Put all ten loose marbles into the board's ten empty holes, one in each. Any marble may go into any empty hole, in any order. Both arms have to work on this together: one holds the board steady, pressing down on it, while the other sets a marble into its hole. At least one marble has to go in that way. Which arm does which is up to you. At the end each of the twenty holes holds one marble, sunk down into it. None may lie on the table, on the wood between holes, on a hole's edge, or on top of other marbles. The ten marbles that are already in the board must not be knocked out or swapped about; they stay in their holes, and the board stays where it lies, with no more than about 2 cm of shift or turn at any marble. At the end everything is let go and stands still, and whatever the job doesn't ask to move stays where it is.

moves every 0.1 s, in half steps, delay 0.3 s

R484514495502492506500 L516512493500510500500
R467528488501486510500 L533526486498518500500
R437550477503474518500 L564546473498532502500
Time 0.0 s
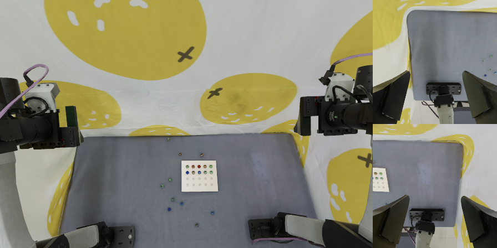C566 R592637311497589546600500505087 L416635300498589546600500505087

R412554469511464527500 L584550465502542502500
R394558466516458531460 L605560456506548502460
R387560472518456535460 L611566456508548502460
R385562478518456535460 L616574458506548502460
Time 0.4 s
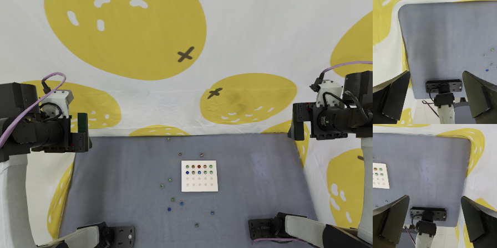C566 R587647307489591541599506512087 L425644296504592540600499492087

R383564482518456537460 L612578464506544502482
R383564482518458537464 L612580466506538500489
R383562480520458539483 L612582466506534500500
R383560480520460541500 L612582466508532498500
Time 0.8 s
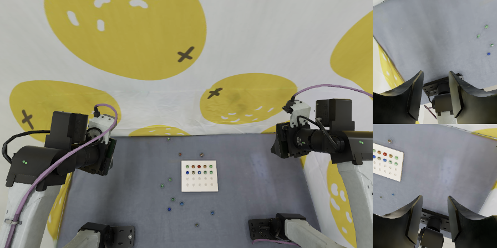C566 R571661300468587538592520532023 L445657286515593535592500460032

R383558482518460543500 L614582468508532496500
R381558481516460543500 L614584470506532494500
R381556483516462543500 L618584472506532494500
R383558482516466541500 L620592475504532496500
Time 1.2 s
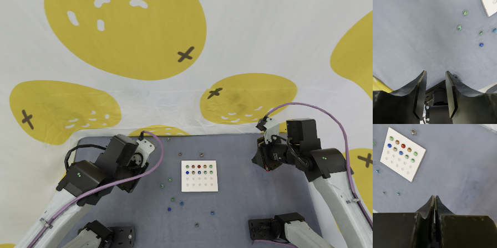C566 R557675295451581532581530550002 L461672277520594528580501440031

R385560484514470541500 L622598473502534496500
R396560488510478533500 L605590480502530494500
R406554495508486529500 L591580485502526492500
R430534506511494523500 L564560496503518490500
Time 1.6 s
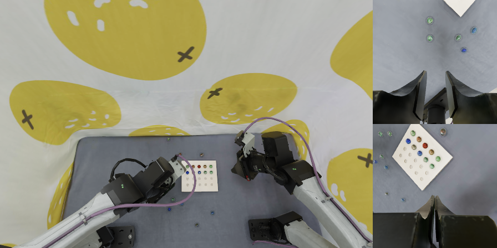C566 R540692288432570522563540567002 L480690268525595519560500420031

R447522513511500519500 L544548498502512492500
R467508516509504515500 L526532501502506492500
R477504515507504512500 L516524499502506494500
R487500511504504508500 L510514499
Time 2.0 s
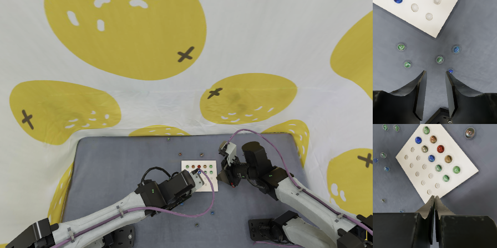C566 R530703285426565517554543572002 L490701266528594517551500414031

R492498508502502506500 L506510496
R494498504 L504508496
R496498500 L500508494
R496500498 L498508492
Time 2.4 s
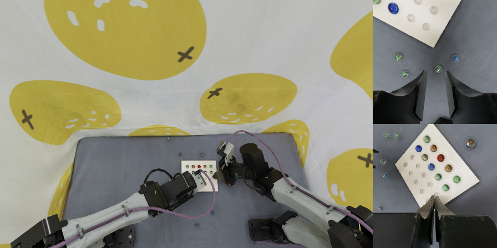C566 R528704287424562520554543573002 L492703267531593518551500414031

R496500498 L496508492
R498500496 L496508492
R498502496 L498506494
R498500496 L500502496
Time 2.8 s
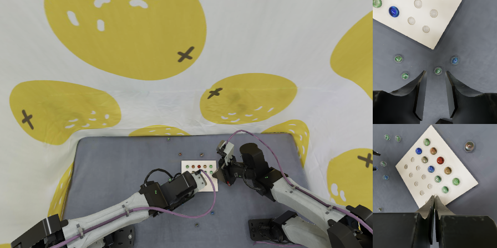C566 R527703288423561520553543573002 L493704267531593519550500413031

hold
hold
hold
hold
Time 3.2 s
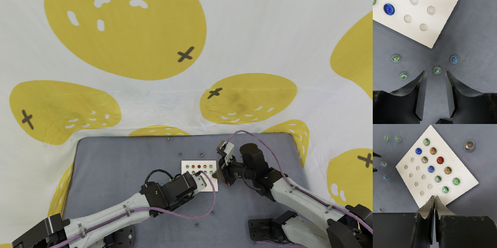C566 R527704287423561520554544572002 L492705266531594517549500413031

R500506494498498498500 L498504498498500502500
R503510490 L496508496498500504500
R503518486494498496500 L494516496496500506500
R505522484492498496500 L492520494496500508500
R505522484492498496500 L492520494496500508500
R507522484492498496500 L492518494496500508500
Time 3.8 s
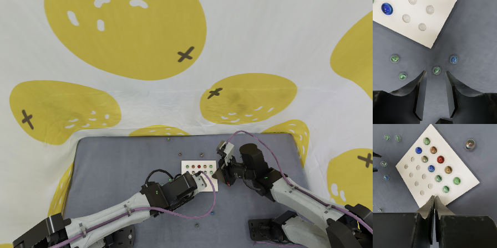C566 R528704287424561520554544572002 L492705266530594516549500413031

R505518486492498496500 L492516494496500508500
R503516490494498496500 L492516496498500508500
R502512492 L494512496498500506500
R502510492 L496508498
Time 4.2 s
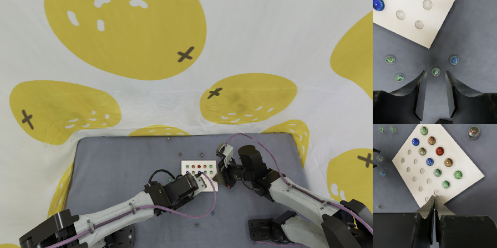C566 R528708285425564517555546570002 L491708265527595514548499412031

R502510492 L498504500
R504510492494500496500
R504510492494500496505
R504510492494500496500
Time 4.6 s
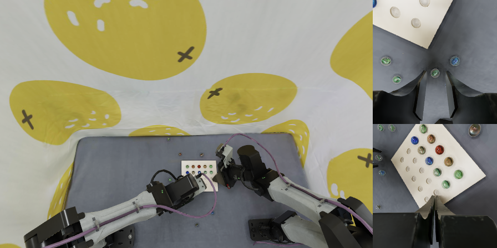C566 R528708284425564516554546570001 L491710264524596513548499412031

R506510492494500496500
R506510492496500496500
R506510492496500496500
R506510492496500496500
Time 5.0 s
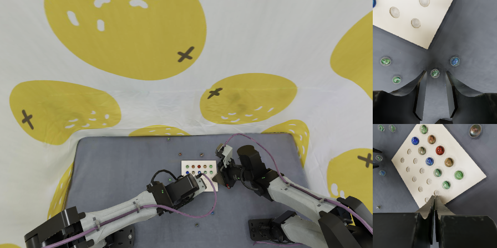C566 R528708284425564516554547570001 L491710264524596513548499412031

R506510492496500496500
R506510492496500496500 L498498502500498500477
R506510492496500496500 L498498502500498500477
R506510492496500496500 L498498502500498500487
R506510492496500496500 L498498502500498500495
R506510492496500496500 L498498502500500500495
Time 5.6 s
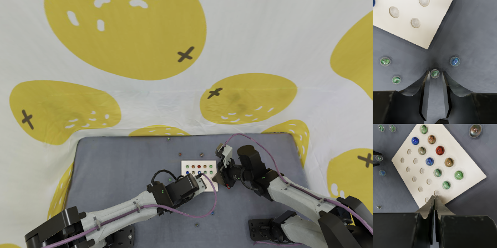C566 R528708284425564516554547570001 L491710264524596513548499412013

R506510492496500496500 L498498502500500500495
R506510492496500496500 L500486500502500496490
R506510492496500496500 L500474500504500492490
R506510492496500496500 L500452500507500488490
R506510492496500496500 L500434500509500486490
R506510492496500496500 L508430508511502483490
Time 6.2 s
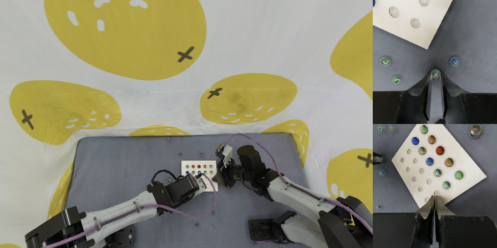C566 R528708284425564516554547570001 L491710264524596513548499412013

R506510492496500496500 L515434519511504481490
R506510492496500496500 L530446534518506471490
R506510492496500496500 L546452545522510459490
R506510492496500496500 L559460557525512453490
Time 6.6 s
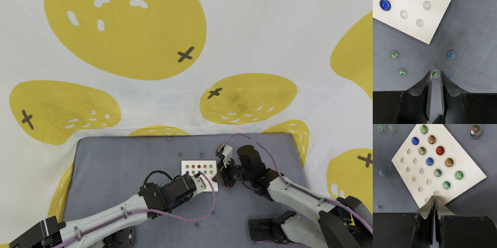C566 R528708284425564516554547570001 L491703265531594517548500412013

R506510492496500496500 L565472560524512455490
R506510492496500496500 L569484560520512465490
R506510492496500496500 L571494560516510473490
R506510492496500496500 L557512549509508482490
